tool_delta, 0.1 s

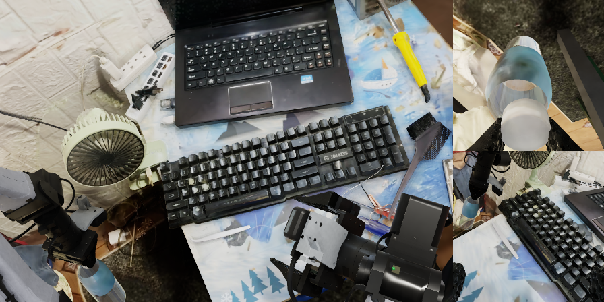R -64 702 185, -80 38 47, 44 -17 88, 94. L -544 991 222, -3 95 -30, 96 -5 -27, 31. Camera 1434, -20 89 41, 98 22 0

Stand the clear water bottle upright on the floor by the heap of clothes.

R500500500500500500501 L496482529503498486485
